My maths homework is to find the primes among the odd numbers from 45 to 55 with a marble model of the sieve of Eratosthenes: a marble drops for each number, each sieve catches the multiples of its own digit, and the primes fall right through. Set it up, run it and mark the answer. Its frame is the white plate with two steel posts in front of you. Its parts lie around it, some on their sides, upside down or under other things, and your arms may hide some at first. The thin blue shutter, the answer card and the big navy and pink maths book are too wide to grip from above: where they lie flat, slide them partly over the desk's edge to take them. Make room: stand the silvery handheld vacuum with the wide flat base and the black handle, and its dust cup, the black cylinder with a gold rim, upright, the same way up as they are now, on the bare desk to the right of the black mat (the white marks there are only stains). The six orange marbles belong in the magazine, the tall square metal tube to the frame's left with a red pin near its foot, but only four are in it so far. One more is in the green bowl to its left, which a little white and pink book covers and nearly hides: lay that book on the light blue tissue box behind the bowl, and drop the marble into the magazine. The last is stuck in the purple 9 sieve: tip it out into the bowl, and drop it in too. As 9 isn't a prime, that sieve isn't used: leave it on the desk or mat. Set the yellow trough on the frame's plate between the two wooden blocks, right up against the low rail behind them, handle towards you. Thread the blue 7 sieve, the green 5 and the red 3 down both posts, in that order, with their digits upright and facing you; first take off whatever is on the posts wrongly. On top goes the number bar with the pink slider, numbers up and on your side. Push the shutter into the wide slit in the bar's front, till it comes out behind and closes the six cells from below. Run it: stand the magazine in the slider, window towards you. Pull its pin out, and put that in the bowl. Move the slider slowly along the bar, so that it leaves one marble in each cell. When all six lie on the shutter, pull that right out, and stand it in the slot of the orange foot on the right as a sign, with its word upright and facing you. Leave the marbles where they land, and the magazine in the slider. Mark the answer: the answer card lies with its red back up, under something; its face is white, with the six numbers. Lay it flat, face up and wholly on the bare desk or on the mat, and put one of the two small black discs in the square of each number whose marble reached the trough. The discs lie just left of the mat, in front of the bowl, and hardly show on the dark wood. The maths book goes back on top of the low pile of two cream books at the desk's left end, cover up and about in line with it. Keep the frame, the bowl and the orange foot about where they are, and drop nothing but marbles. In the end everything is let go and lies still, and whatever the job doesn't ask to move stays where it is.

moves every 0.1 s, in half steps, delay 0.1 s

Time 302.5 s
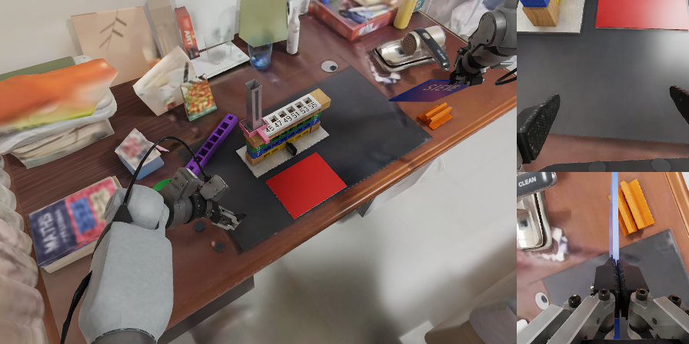C559 R621657411513590541515539409005e642550303 L485690342547578541565501424092e467591232

R518502520496492488496e503514520 L553504518499506497500
R522502519494488483496e501518524 L559506525499504497500
R521506523494488483496 L576506530497508497500
R511504517496492488496 L552504520499506497500
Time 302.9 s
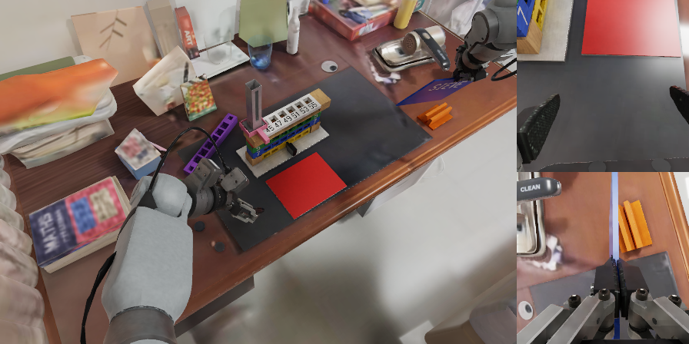C559 R625658414520590538526533409005e640552307 L496690347550578539563498422092e469591237

R515504517494492487496 L546504524498504499500
R519504518491488484496e495520524 L554506532498504499500
R524504522492488482496e497524529 L570504540499506497500
R509504516495492492496 L543504527
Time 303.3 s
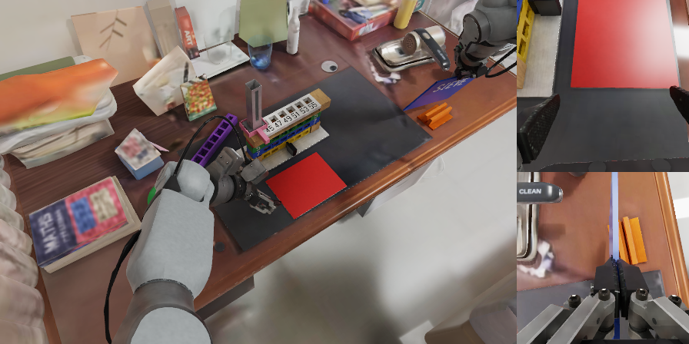C559 R629659417527590535537524410005e637555311 L507691352552578536560497420092e472591245

R509504516494492489496 L540504530499504497500
R515506517491488486496 L547504540499504497500
R516508519489488483496e490526526 L560504545497506497500
R513504516494494487496e502522522 L542504531
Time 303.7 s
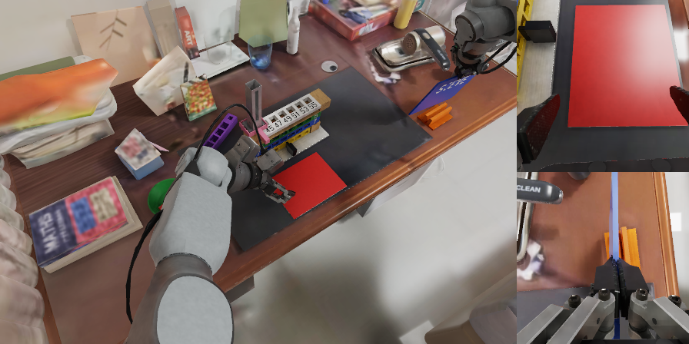C559 R632661419532589531546514412005e635559315 L516692359554577533558495419092e476593252

R503504514495494492496 L530504529500504500500
R505504510494492493496 L526502527
R508502512497494492496 L530502527499502497500
R509502510497496492496 L524502522
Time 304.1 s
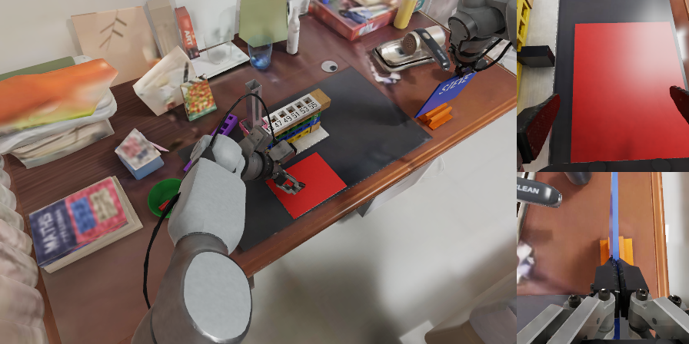C559 R633662421537588529551507414005e635562318 L523692365555577532556494417092e480595259

R505502508496496494496e506514513 L517502517
R505500508498496495496e511512511 L516500513500502500500
R502502507 L515500512
R500502504499498497496 L513502510
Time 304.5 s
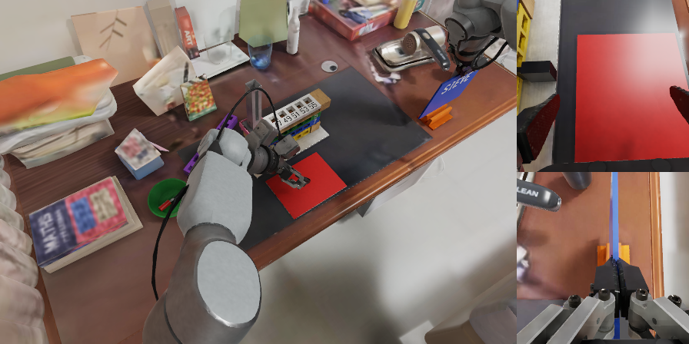C559 R634662422539588528554503416005e635564320 L526693368556577531555493417092e482596262

R504502506497498497496 L513500510499502497500
R504500506498498495496 L513500511
R502500505 L509500510
Re511504504 L507500505
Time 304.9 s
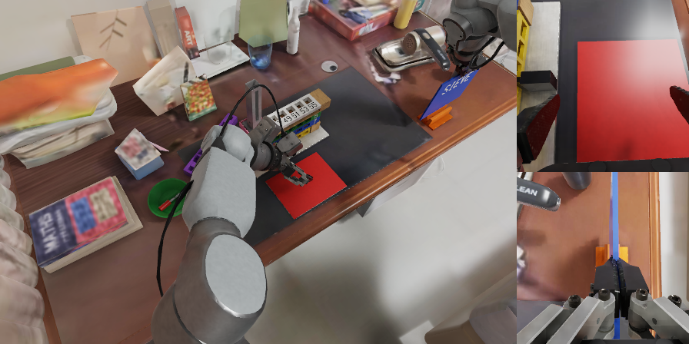C559 R635662423541587527555500416005e634565321 L528693370557576530555493417092e483597264

R503500503e513504505 L504500501
L504500500
L504500500
L504500500
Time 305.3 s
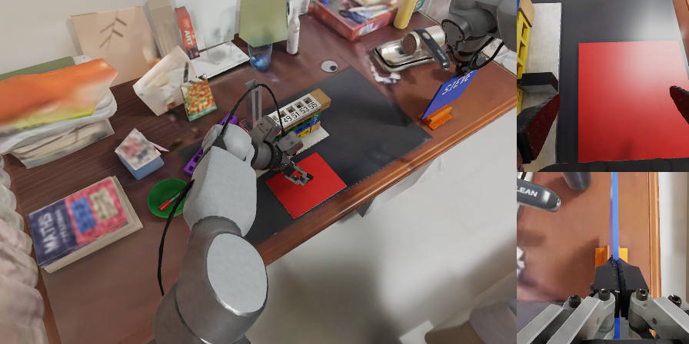C559 R635662423541587527555500416005e635566321 L528693370557576530555493417092e483597265

L504500500
L504500500
L504500500
L504500500
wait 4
R501504498
R500508496
R501512492
R501512492
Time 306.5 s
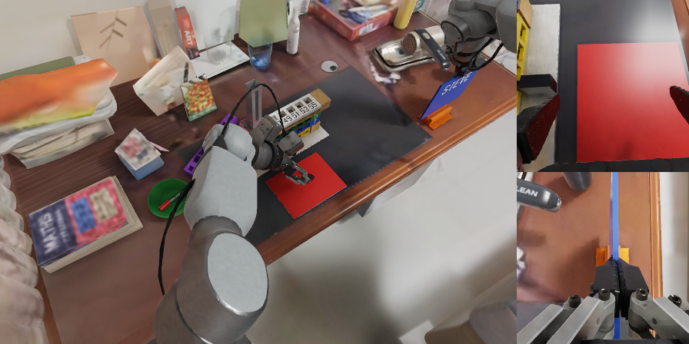C559 R635663423541587527555500416005e635566321 L529693370557576530554492416092e483597265

R502516494
R503522499
R503518497e512508507
R503518497e514508508
